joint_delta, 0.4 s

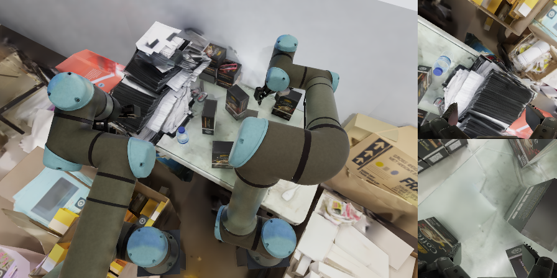R joints 69 -77 96 -109 -90 -33, 576 -286 190, 0 0 -100, -23 97 0, 80. L joints 74 -126 113 -103 -82 -14, 370 279 409, 46 2 -89, -1 100 2, 87. Camera -103 23 1041, 50 -3 -86, -6 -100 0

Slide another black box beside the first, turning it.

R541445574482499737501
